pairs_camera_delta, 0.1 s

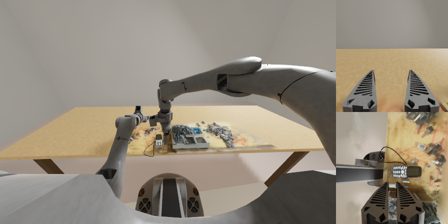R -20 204 655, -1 88 48, -13 -48 87, 27. L -217 43 879, -1 -3 100, 100 -1 1, 119. Base. Camera 554, 1 -88 -48

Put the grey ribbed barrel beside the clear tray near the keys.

R: position x=+2 y=-4 z=-5 rotation rx=-0.3 ry=+0.1 rz=+0.0 grip=-8 | L: position x=+0 y=+0 z=+0 rotation rx=-0.1 ry=+0.0 rz=+0.0 | base forward=+0 left=+0 turn_left=+0.0
